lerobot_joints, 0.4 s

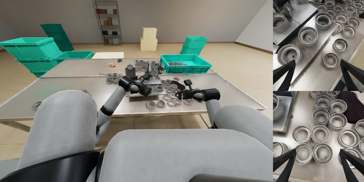R joints 17 33 25 -138 17 73 -26, 495 -323 124, 66 12 -74, 18 -98 0, 89. L joints -7 24 -28 -138 18 76 -10, 490 -18 187, 49 -54 -69, -74 -68 1, 89. Torso joints 670. Base. Camera 65 60 605, 70 -1 -71, -1 -100 0
{"right_j1.pos": 17.2, "right_j2.pos": 32.7, "right_j3.pos": 24.5, "right_j4.pos": -137.7, "right_j5.pos": 17.4, "right_j6.pos": 72.7, "right_j7.pos": -25.8, "right_grip.pos": 99, "left_j1.pos": -6.6, "left_j2.pos": 23.7, "left_j3.pos": -27.7, "left_j4.pos": -137.8, "left_j5.pos": 18.4, "left_j6.pos": 75.8, "left_j7.pos": -9.9, "left_grip.pos": 99, "t1.pos": 669.9, "forward.pos": 0.0, "left.pos": 0.0, "turn_left.pos": 0.0}

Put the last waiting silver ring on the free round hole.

{"right_j1.pos": 17.2, "right_j2.pos": 32.7, "right_j3.pos": 24.5, "right_j4.pos": -137.7, "right_j5.pos": 17.4, "right_j6.pos": 72.7, "right_j7.pos": -25.8, "right_grip.pos": 100, "left_j1.pos": -6.7, "left_j2.pos": 23.7, "left_j3.pos": -27.5, "left_j4.pos": -137.8, "left_j5.pos": 18.2, "left_j6.pos": 75.8, "left_j7.pos": -9.8, "left_grip.pos": 100, "t1.pos": 669.9, "forward.pos": 0.0, "left.pos": 0.0, "turn_left.pos": 0.0}
